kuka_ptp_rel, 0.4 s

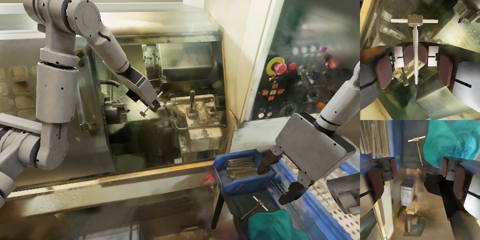R joints 161 -75 59 108 82 -139 -31, 411 -336 236, 5 11 -99, -95 -29 -8, 101. L joints 0 96 104 70 -18 -121 17, 690 125 394, 57 -13 -81, 60 75 30, 18. Torso joints 314. Base. Camera 58 1 797, 80 0 -60, 0 -100 0

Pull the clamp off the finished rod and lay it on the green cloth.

L: PTP_REL {A1 -0.06, A2 0.46, A3 -0.90, A4 2.96, A5 -0.55, A6 -1.99, A7 -4.71}
L: GRIP(17.8)
